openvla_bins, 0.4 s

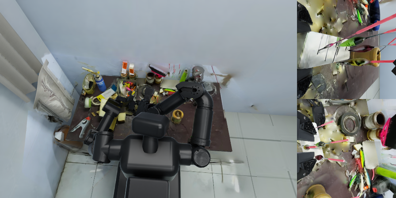R 21 43 1204, 24 -5 97, 93 31 -21, 22. L -26 98 1360, 86 34 39, -11 86 -50, 63. Camera 1260, 1 -50 -86

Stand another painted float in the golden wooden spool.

130 128 135 128 128 128 71 128 128 128 128 128 128 67
